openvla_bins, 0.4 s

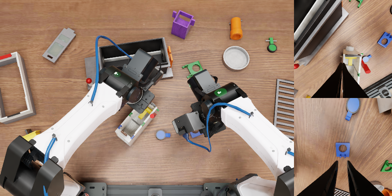R 171 81 836, 0 31 95, -37 -88 29, 22. L -24 -2 810, 15 11 98, 78 59 -19, 3. Camera 895, 1 -31 -95

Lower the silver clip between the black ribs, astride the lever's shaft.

128 128 128 128 128 128 59 127 129 131 127 127 128 0
